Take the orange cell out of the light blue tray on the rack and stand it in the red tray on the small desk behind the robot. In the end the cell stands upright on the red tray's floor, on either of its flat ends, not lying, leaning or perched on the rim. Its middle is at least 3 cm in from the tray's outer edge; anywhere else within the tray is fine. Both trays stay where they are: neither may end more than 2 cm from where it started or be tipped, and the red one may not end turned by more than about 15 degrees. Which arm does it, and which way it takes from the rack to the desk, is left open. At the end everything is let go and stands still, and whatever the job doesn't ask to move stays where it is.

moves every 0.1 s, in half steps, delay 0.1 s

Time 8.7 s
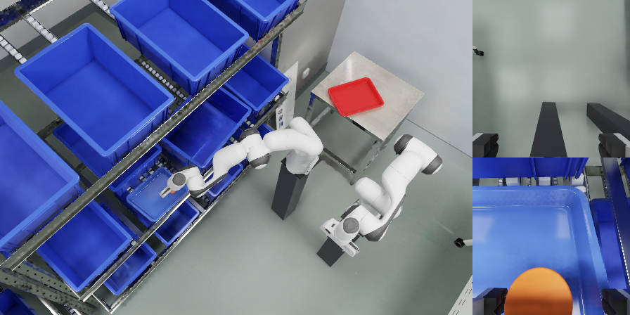C560 R409999492472591530568497573078e529920505 L628952389502600504430499571078e710864466

R482516491498498507500
R481512490498498507500
R482512491498498507500
R482512491498498507500
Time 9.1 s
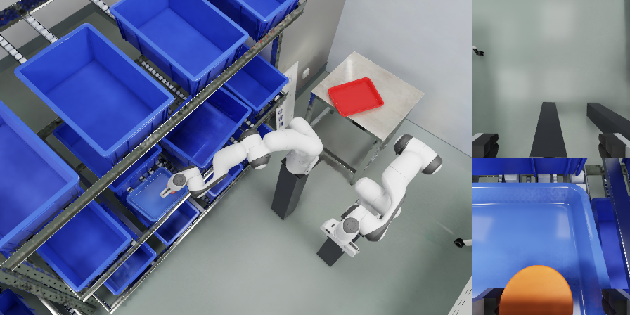C560 R409999492471591529568498574078e529921505 L628952389502600504430499571078e710864466

R484512493
R486510496
R489504499
R493500504
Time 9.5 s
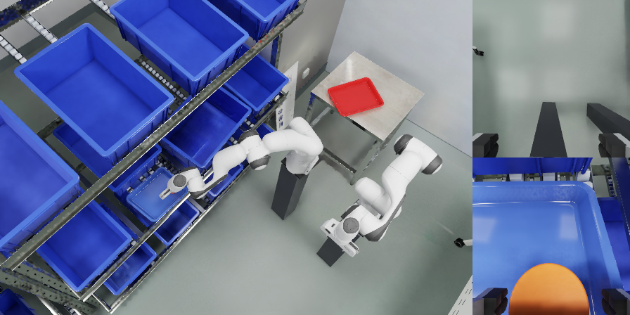C560 R407999490469591528567500574078e528923504 L628952389502600504430499571078e710864466

R495496504
R498496504
R501498504
hold
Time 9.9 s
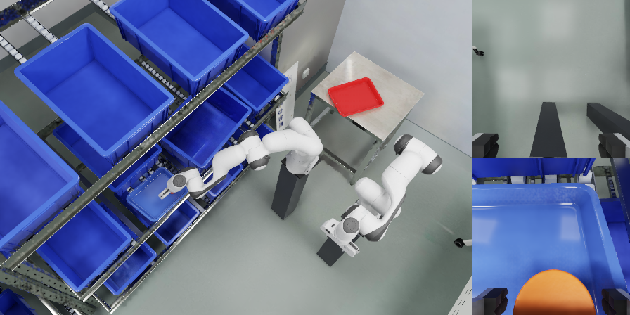C560 R406999491468590529567500574078e528924505 L628952389502600504430499571078e710864466

hold
R504500499
R504500499
R504500499
R504500499
R504500499
R504500499
R504500499
R504500499
R504500499
R504500499
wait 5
R500496500500500500460
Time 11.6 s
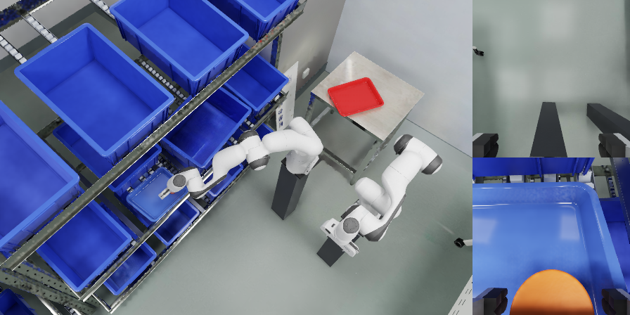C560 R406999491469591528567500574078e528924505 L628952389502600504430499571078e710864466

R500496500500500500460
R501498502500500500460
R501498502500500497460
R500498500502500499460
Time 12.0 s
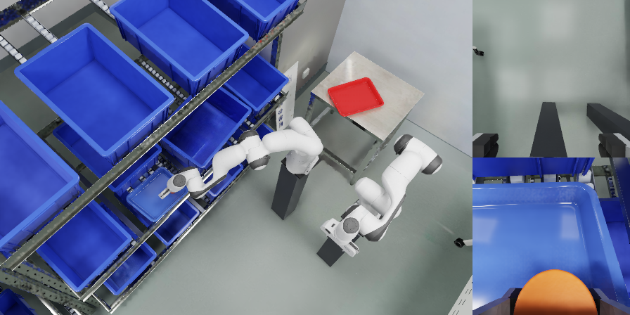C560 R406999491469591528567500574043e528924505 L628952389502600504430499571078e710864466

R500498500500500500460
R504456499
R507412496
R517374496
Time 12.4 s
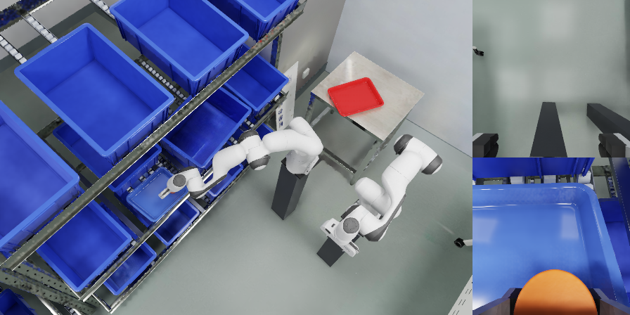C560 R406999490468591528567501574043e529920505 L628952389502600504430499571078e710864466

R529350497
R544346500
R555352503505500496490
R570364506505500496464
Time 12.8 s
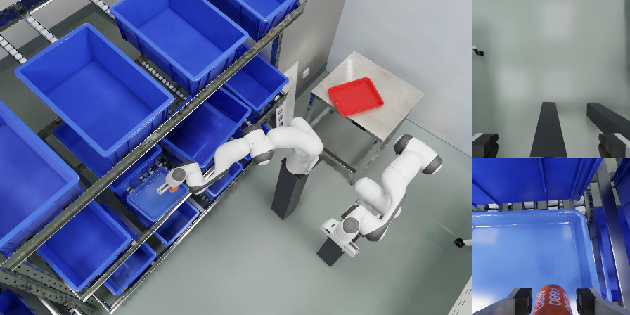C560 R408992488468591526567503574025e534908505 L628952389502600504430499571078e710864466

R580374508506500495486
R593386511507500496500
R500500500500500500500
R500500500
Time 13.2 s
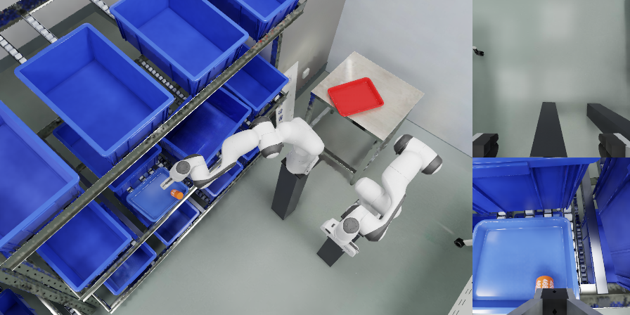C560 R418972486469592525568503574000e542893505 L628952389502600504430499571078e710864466

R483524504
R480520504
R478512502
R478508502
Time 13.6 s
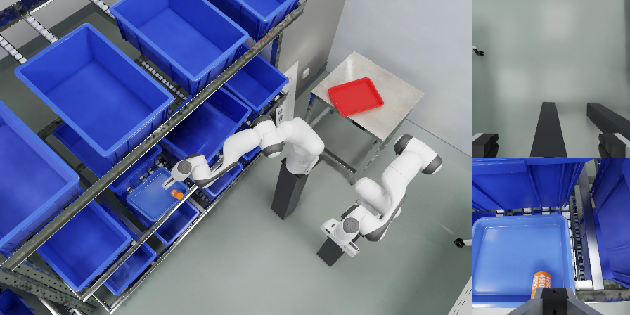C560 R419973486470592525568502574000e544891505 L628952389502600504430499571078e710864466

R478506502
R485530492504498507540
R492552481509496511540
R500572472514494514540
R509582467520494517540
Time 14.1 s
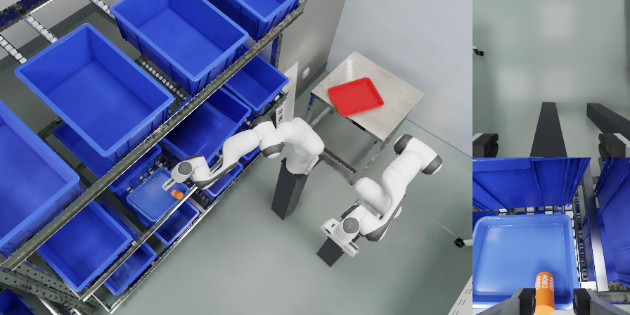C560 R418978484467591525566503575046e543893503 L628952389502600504430499571078e710864466

R514586464522494520532
R517584465522492520519
R517576470522492520500
R510554481517494517500
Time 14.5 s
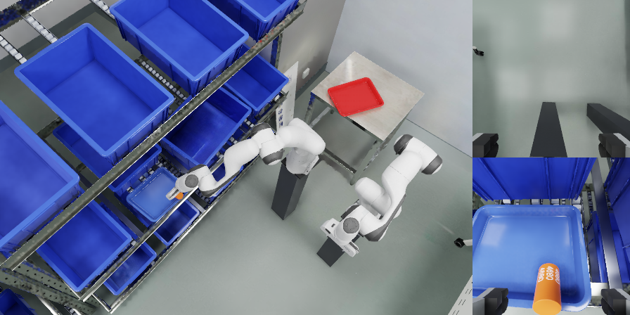C560 R421992478459586531562501579077e543899497 L628952389502600504430499571078e710864466

R507544486516496516500
R504534489513496515500
R504530492513498515500
R504528492512498514500
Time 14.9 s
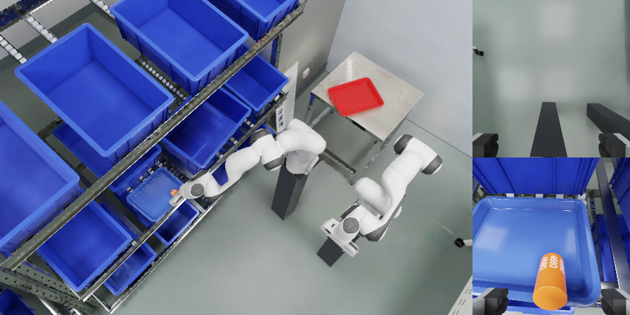C560 R423998475455583533560501580077e544902492 L628952389502600504430499571078e710864466

R504524492510498512500
R502520493510498512500
R502516496509498511500
R500514497509498511500
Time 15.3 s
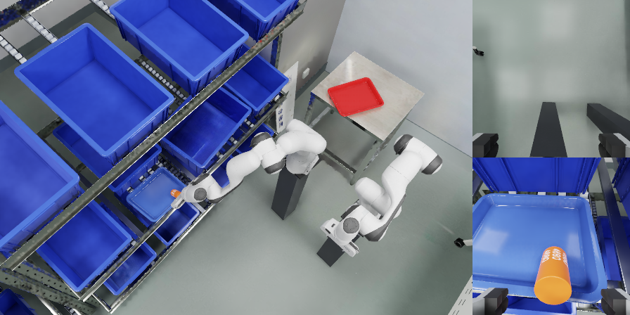C560 R424999473452580535559500581077e545905489 L628952389502600504430499571078e710864466

R500514497509498511500
R500514497509498511500
R500510497508500509500
R500504500505500509500
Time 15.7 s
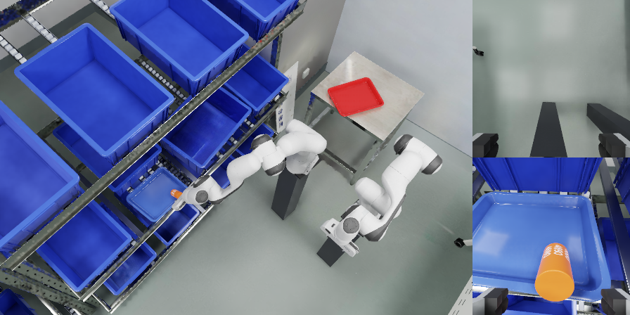C560 R424999472450579536558500581077e545907487 L628952389502600504430499571078e710864466

R497500503505500509500
R495496504505500509500
R497498505505500506500
R498498504505500506500
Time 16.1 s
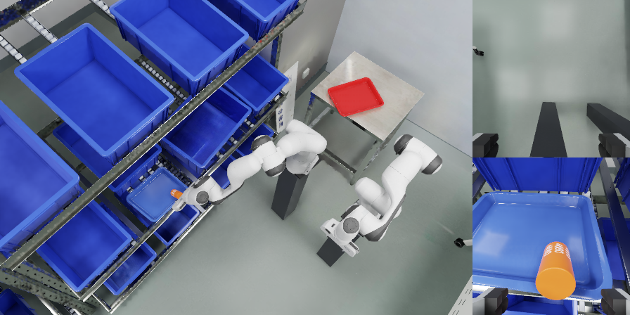C560 R424999472449578536558500581077e545908487 L628952389502600504430499571078e710864466

R498500501504500505500
hold
hold
hold
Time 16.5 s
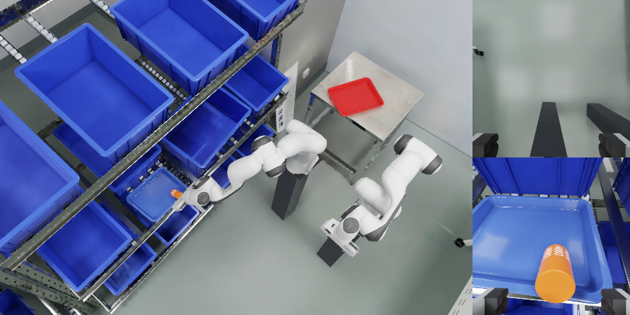C560 R424999472448576538558500581077e546908486 L628952389502600504430499571078e710864466

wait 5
R497504503
R495508504500502500500
R494514508
R489516509501502502500
R486518512
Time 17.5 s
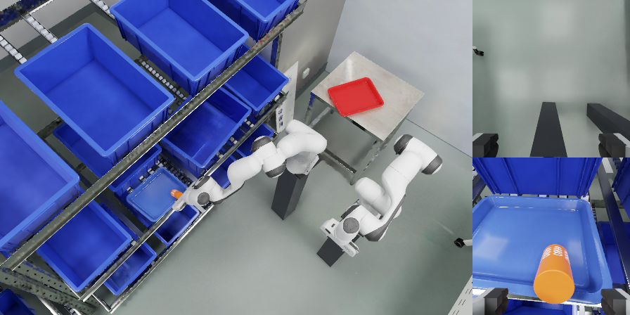C560 R424999473448576538558500581077e546909486 L628952389502600504430499571078e710864466

R482518510500504503500
R482514507
R480514504
R478514502
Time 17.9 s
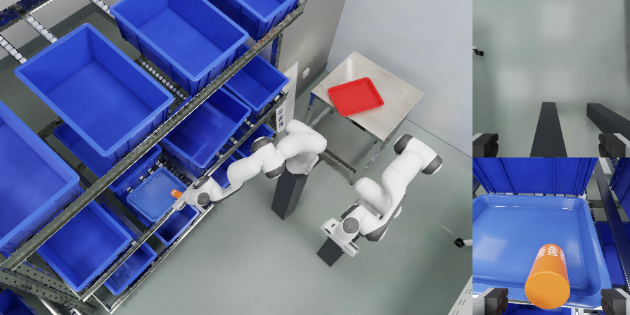C560 R424999475448576539560499580077e545910485 L628952389502600504430499571078e710864466

R477516504500502503500
R475518505
R475518505500504503500
R474520506
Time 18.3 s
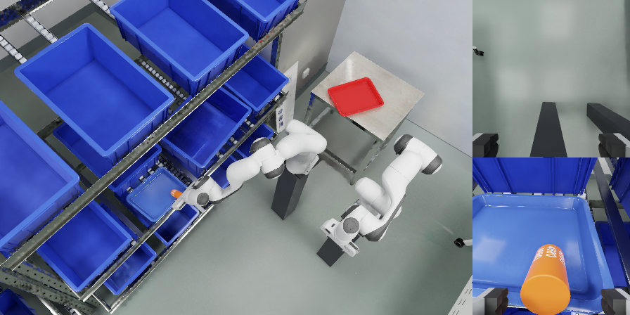C560 R423999476448575540560499580077e544912485 L628952389502600504430499571078e710864466

R474518506500504503500
R477516504
R476516502
R476516502500504503500
